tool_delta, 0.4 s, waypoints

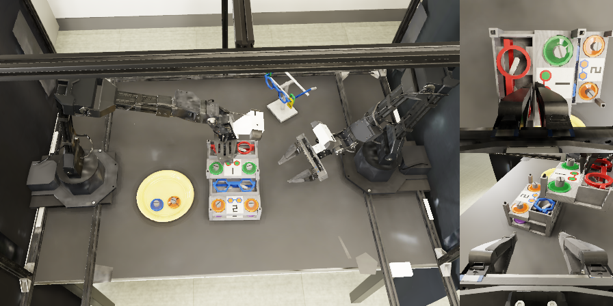R 173 1073 590, -88 32 -35, -36 0 93, 62. L 11 1034 622, 27 96 -1, 1 -1 -100, 3. Camera 1175, 0 86 52, 100 0 0

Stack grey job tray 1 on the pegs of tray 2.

R500500500500500500501 L510557490500503501497
